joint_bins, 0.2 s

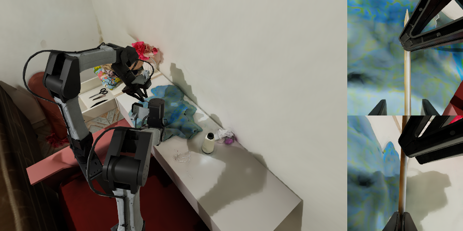R joints 44 111 60 29 -16 -85, 353 196 249, 45 82 -36, 34 21 92, 4. L joints 25 99 78 -66 35 84, 334 257 262, 28 -50 -82, -87 -49 1, 28. Camera 47 -360 935, 38 51 -77, 80 -60 0

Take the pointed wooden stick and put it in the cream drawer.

128 128 128 128 128 128 0 125 129 123 136 128 125 73
